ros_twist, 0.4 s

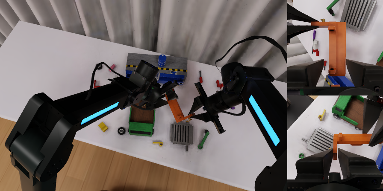R 370 -119 137, -17 46 -87, 83 54 12, 8. L 419 -44 119, 23 -67 -70, -30 63 -71, 45. Camera 149 6 763, 38 7 -92, 20 -98 0

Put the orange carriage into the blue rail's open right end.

right_twist: {linear: {x: 0.000, y: 0.001, z: 0.000}, angular: {x: 0.00, y: 0.00, z: 0.00}}
right_gripper: {position: 0.000}
left_twist: {linear: {x: -0.006, y: 0.018, z: 0.015}, angular: {x: 0.00, y: 0.00, z: 0.00}}
left_gripper: {position: 0.045}
